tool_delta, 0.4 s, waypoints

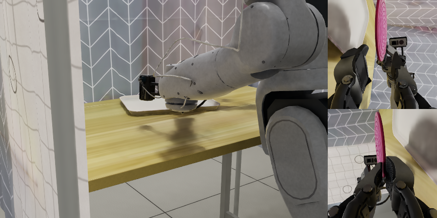R 130 212 1193, -96 22 -15, 22 97 5, 4. L 61 208 1094, 8 14 99, 1 -99 14, 29. Camera 313, 0 26 97, 100 0 0

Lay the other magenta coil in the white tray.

R500500500500500500496 L502497509495497501499
